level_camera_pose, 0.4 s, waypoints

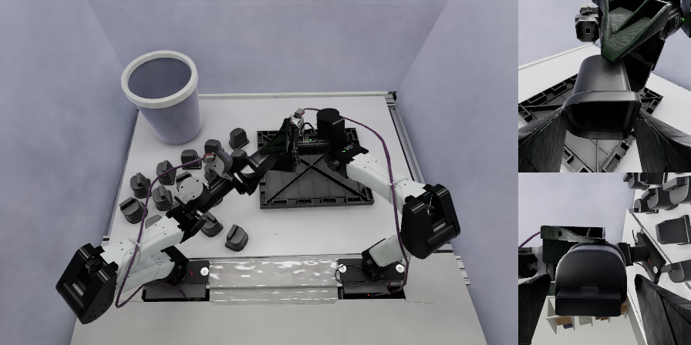R 19 680 432, -97 21 10, 22 98 2, 86. L -14 685 412, 74 -18 65, 63 -14 -76, 61. Camera 960, 0 87 49, 100 1 0
R505670358403521510522598502086 L497671353574482565563486424061

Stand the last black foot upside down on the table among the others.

R505670358403522510522597502045 L497671353574483565563485424020
